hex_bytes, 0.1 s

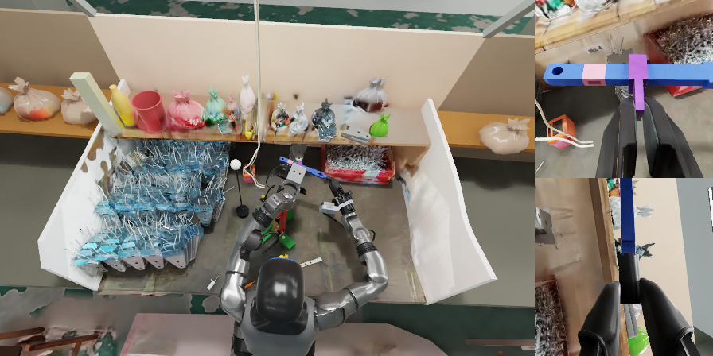R 243 854 562, -39 -24 89, 10 -97 -22, 15. L 109 833 584, 28 35 90, 92 18 -35, 6. Camera 1120, 0 83 56, 100 -1 0

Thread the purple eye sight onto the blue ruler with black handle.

800800800800800800FFF7FD8237FE800800800FFF
